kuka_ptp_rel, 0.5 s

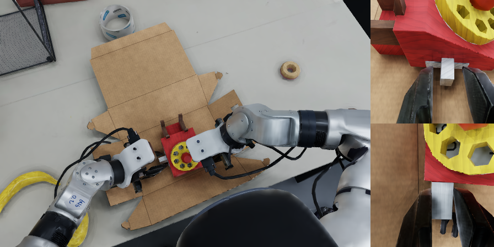R joints -67 -59 65 -20 34 47 42, 236 -67 16, 0 42 -91, 100 2 1, 16. L joints -57 60 -68 4 -46 2 -41, 265 33 23, 6 -82 -57, -100 -7 -1, 23. Camera 94 45 674, 34 -13 -93, -36 -93 0

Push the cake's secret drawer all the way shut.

R: PTP_REL {A1 -0.55, A2 0.14, A3 0.47, A4 -0.04, A5 0.18, A6 1.06, A7 -0.19}
R: GRIP(0.0)
L: PTP_REL {A1 0.24, A2 1.06, A3 -0.01, A4 0.03, A5 -0.33, A6 -0.21, A7 -0.14}
L: GRIP(23.3)
